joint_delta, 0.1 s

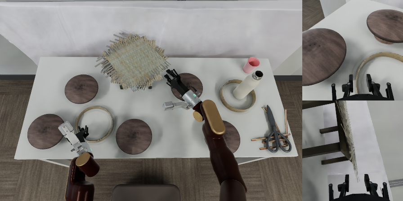R joints 38 22 -32 -54 -49 -30 -6, 666 -114 153, 78 63 0, 10 -13 99, 34. L joints 17 2 4 -123 -29 36 52, 395 325 59, 67 46 -58, 57 -82 1, 29. Camera 150 -7 994, 40 -2 -91, 1 -100 3

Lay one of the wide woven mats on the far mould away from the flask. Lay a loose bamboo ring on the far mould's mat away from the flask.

R530500479535453488462499 L485510506502470511542499
